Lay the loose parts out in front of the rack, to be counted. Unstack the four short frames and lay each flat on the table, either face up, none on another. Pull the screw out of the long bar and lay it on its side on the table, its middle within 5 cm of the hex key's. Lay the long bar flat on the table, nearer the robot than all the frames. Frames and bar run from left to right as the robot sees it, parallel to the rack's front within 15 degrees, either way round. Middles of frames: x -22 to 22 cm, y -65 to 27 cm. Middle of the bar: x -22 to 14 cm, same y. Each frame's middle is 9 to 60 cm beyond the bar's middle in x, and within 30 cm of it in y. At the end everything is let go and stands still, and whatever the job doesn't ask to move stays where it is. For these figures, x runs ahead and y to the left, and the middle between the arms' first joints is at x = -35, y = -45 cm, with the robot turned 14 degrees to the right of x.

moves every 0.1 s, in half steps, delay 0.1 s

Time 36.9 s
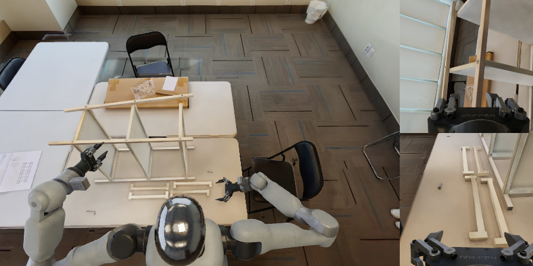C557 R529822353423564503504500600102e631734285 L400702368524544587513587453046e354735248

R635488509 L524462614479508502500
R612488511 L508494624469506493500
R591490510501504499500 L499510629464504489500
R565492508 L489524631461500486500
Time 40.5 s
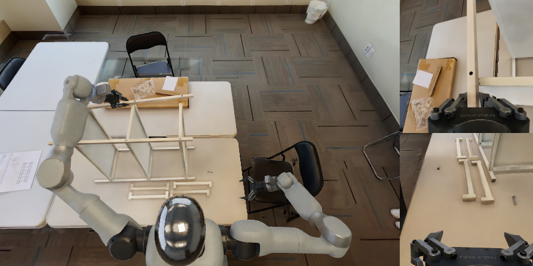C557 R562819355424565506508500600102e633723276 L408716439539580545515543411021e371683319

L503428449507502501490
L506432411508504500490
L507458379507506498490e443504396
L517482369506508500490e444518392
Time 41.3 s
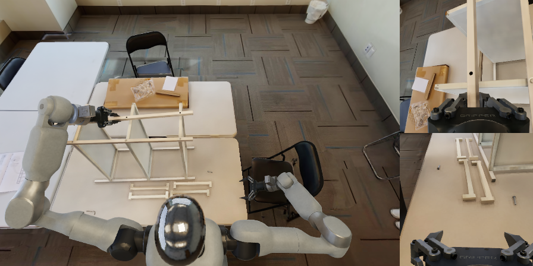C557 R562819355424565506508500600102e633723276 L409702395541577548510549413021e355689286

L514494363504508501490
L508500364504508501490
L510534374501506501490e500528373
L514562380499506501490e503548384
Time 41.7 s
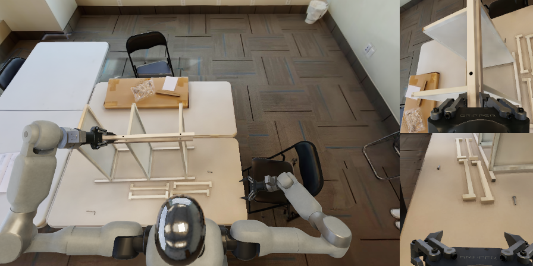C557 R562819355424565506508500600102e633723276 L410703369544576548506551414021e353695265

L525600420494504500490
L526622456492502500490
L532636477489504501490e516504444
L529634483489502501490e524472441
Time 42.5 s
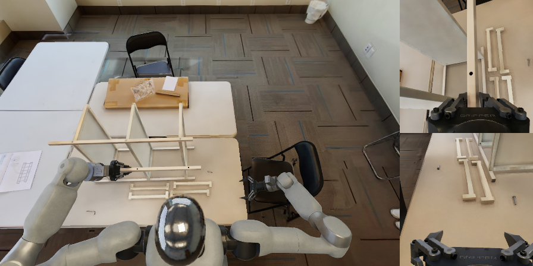C557 R562819355424565506508500600102e633723276 L419754356544582536505538408021e356699244

L529634483487502499490e498476523
L526636480487502499490
L533632476489502498490
L537630469489502498490
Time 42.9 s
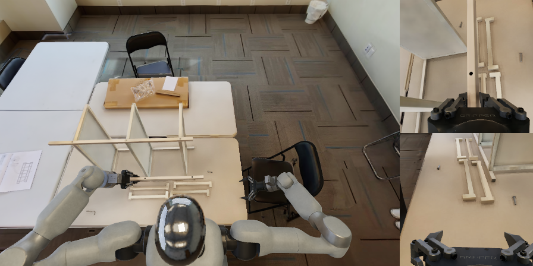C557 R562819355424565506508500600102e633723276 L424782353544584530504532405021e355697250

L540626456489502498490
L543620447489502498490
L547612434490502499490e491502549
L550606424491502498490e491506549
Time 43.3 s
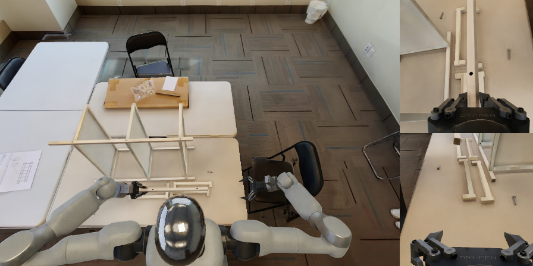C557 R562819355424565506508500600102e633723276 L430804346544586525504526404021e352699258

L554600411491502498490
L557596408493502499490
L553586413494502497490
L550578418494502497490
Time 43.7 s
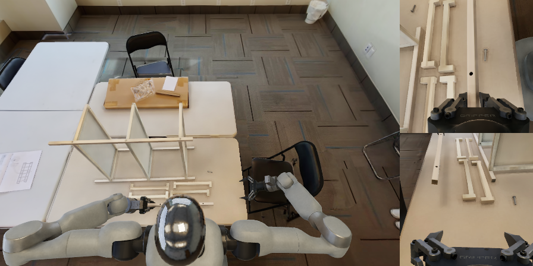C557 R562819355424565506508500600102e633723276 L440825330544587522503523403021e350704267

L533570440
L522562461
L503550481
L498538487
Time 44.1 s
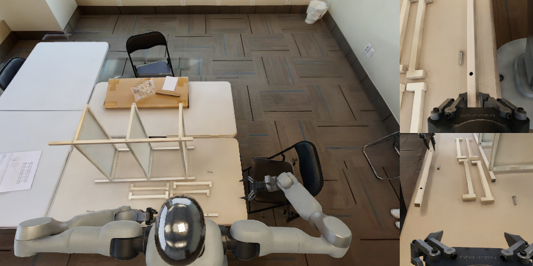C557 R562819355424565506508500600102e633723276 L446838319545587520502521402021e349713274

L501530493
L502526491
L501514496
L501504499
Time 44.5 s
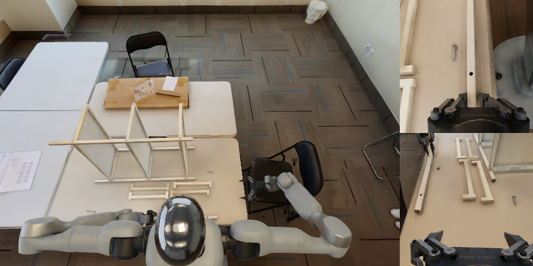C557 R562819355424565506508500600102e633723276 L445845318545587519502520402021e348718276

L504500501
L504500501
L504498501
L504498501
L504498501
L506498500
L504498498
L504498501
L504498501
L504498498
L504498498
L504498501
L504498501
L504498498
L504498498
L504498501
L504498501
L504498498
L504498498
L504498501
L504498501
L504498498
L504498498
L504498501499500499519
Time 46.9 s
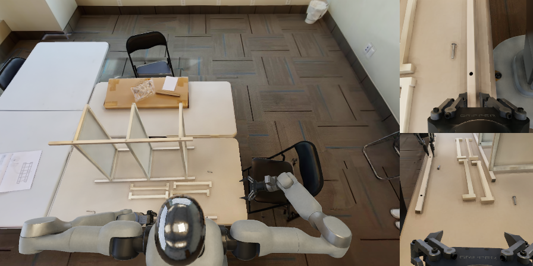C557 R562819355424565506508500600102e633723276 L445845318545587519502520402021e348718275

L504498501500500497519
L496474499501500499516
L484454494500500500505
L461434492497500506500
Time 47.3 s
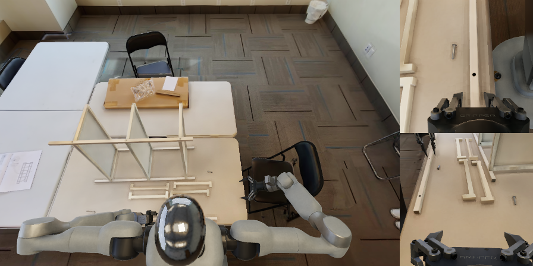C557 R562819355424565506508500600102e633723276 L443841317545587519503520402038e349711273

L437424492496498510500
L411448497492498520500
L392478499487498529500
L383488507486496530500
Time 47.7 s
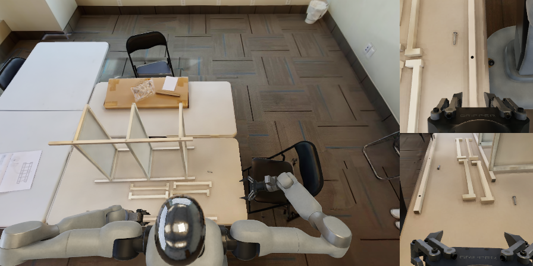C557 R562819355424565506508500600102e633723276 L426831314532594513502513401038e353693266

L379490508487496532500e518452498
L384492508489496530500e515460508
L394494501488496527500
L414494502491496522500
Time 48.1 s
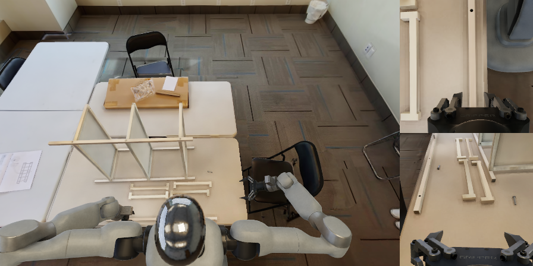C557 R562819355424565506508500600102e633723276 L405829315513599505502505400038e355687265

L428494502492498517500
L449496502494498513500
L462498503496498510500
L482500502
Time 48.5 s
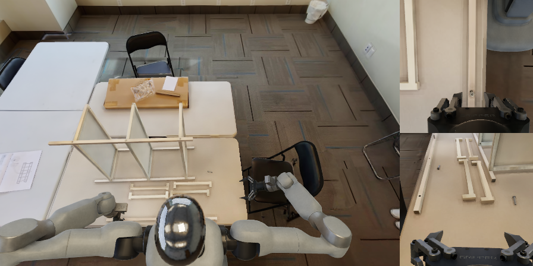C557 R562819355424565506508500600102e633723276 L391828315501600500504500400038e356685265

L494500500e503492508
Le503492508
hold
hold
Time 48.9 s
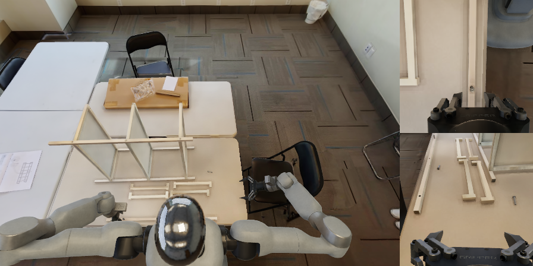C557 R562819355424565506508500600102e633723276 L390828315500600499504499400038e356684266

hold
L496520502500500500489
L490542499500500500489
L490550496500500500492
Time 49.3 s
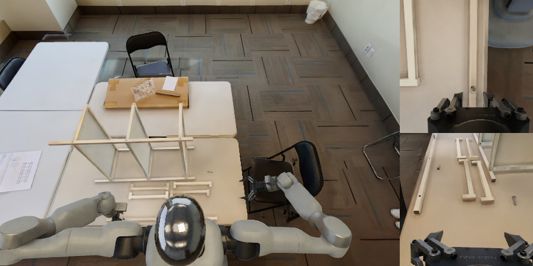C557 R562819355424565506508500600102e633723276 L390832315501600500504500400030e355687268

L493546496
L497538497
L497532497
L497518497
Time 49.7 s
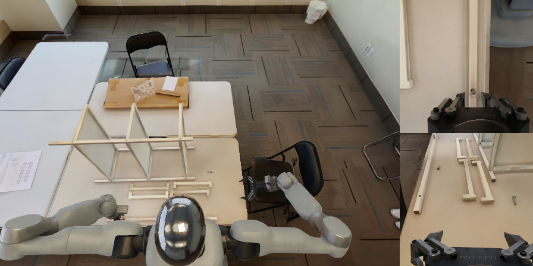C557 R562819355424565506508500600102e633723276 L389839315501600500503500400028e353692270

L499506499
L499502499500498500471
L499502499500498500471
L499502499500500500482
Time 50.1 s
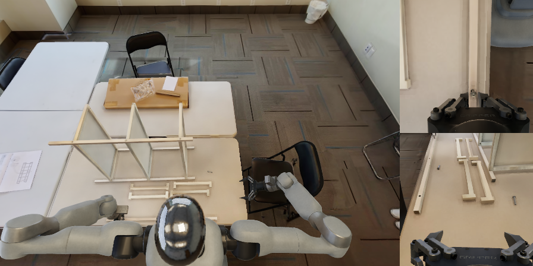C557 R562819355424565506508500600102e633723276 L389840315501600500504500400009e352694271

L500502500500500500492
L500502500500500500492
L500502500500500500492
L500484500
L500466500
L499452501
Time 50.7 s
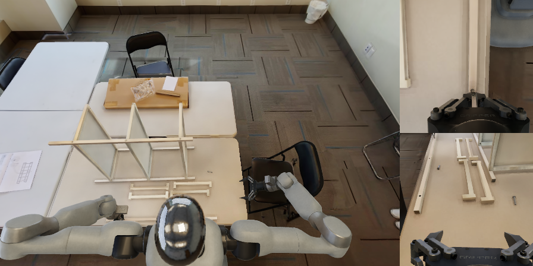C557 R562819355424565506508500600102e633723276 L388837315500600500505500400009e354691270

L501452501
L486458506504492493492
L474464511509484487492
L441480511516472482492
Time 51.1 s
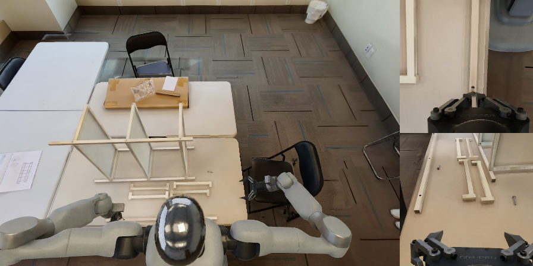C557 R562819355424565506508500600102e633723276 L388829316505600502508502400009e357682266

L432494509520464478492
L418504501520460478492e520472481
L422508499520462475492e509488490
L419512494519462477492
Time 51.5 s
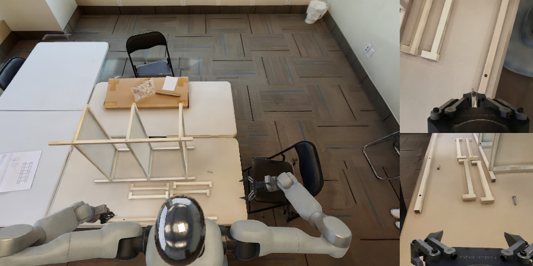C557 R562819355424565506508500600102e633723276 L377828318521596520533512407009e362675259

L419512497520460478492
L425512496520462475492
L425512496520462475492
L421512495519462477492
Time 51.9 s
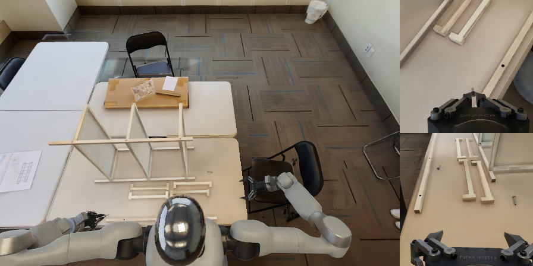C557 R562819355424565506508500600102e633723276 L363830318531586541561516422009e360679258

L423514495519462477492
L423514495520464475492
L425514493520464475492e481578453
L423514492519464477492e496590401
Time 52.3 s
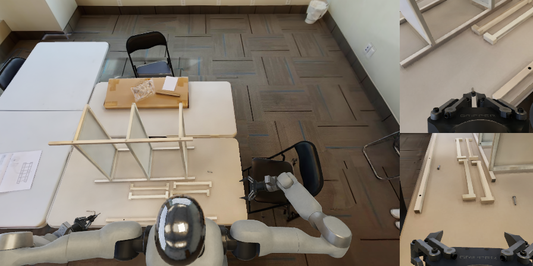C557 R562819355424565506508500600102e633723276 L348832318531570564584511447009e355693256

L425512499523462475492
L429518498522464476492
L436522496516468479492
L462536497509482490492
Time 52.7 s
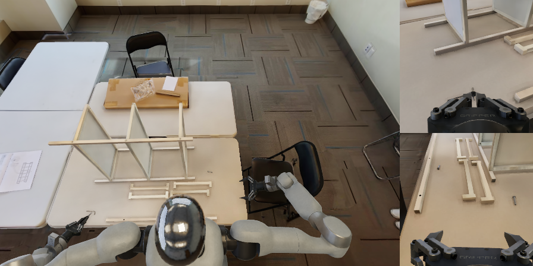C557 R562819355424565506508500600102e633723276 L336834318525555579595501469009e355709243

L484548496e506566476
L496538502e510554474
L494526500
L497514500
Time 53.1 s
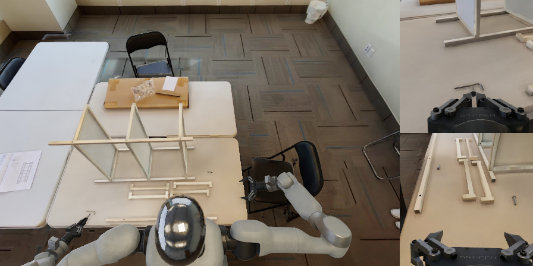C557 R562819355424565506508500600102e633723276 L333842318522553582597500474009e356721238

L500504500e504510490
Le505506488
hold
hold
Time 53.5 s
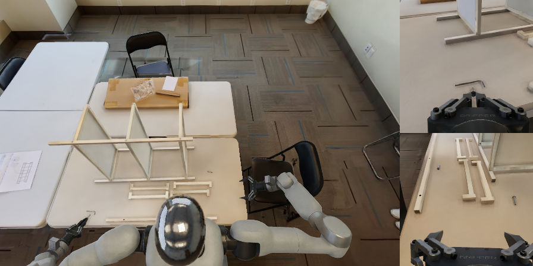C557 R562819355424565506508500600102e633723276 L332843318522553582597500474009e356723237

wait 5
L501500499501500499516
L500500500501500499516
L494482486500498500513e521502459
L490464475e531492442
